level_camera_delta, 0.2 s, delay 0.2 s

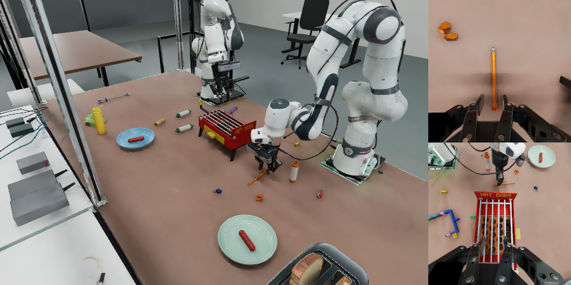R 51 554 1231, 17 93 -33, -81 -6 -58, 36. L 227 777 960, -5 99 10, -68 -11 72, 38. Camera 806, 0 55 84, 100 0 0

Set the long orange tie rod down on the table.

R500500500500500500499 L499505500500500500499
